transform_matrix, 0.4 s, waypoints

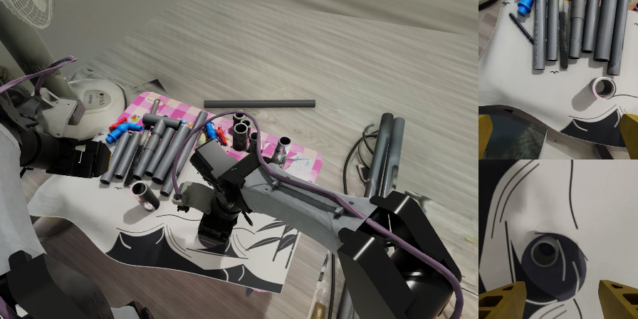R 247 120 61, 3 32 -95, 99 -13 -1, 53. L 276 378 224, 46 1 -89, -2 -100 -1, 94. Camera -11 32 701, 56 7 -83, 12 -99 0
right matrix: 0.125 0.992 0.034 0.247 0.938 -0.129 0.322 0.120 0.323 -0.008 -0.946 0.061; gripper: 0.053
left matrix: 0.886 -0.016 0.464 0.276 -0.021 -1.000 0.005 0.378 0.464 -0.015 -0.886 0.224; gripper: 0.094

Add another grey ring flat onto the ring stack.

right matrix: 0.189 0.978 0.091 0.327 0.938 -0.208 0.277 -0.035 0.290 0.033 -0.956 0.083; gripper: 0.054
left matrix: 0.885 -0.016 0.464 0.276 -0.021 -1.000 0.005 0.378 0.464 -0.014 -0.886 0.224
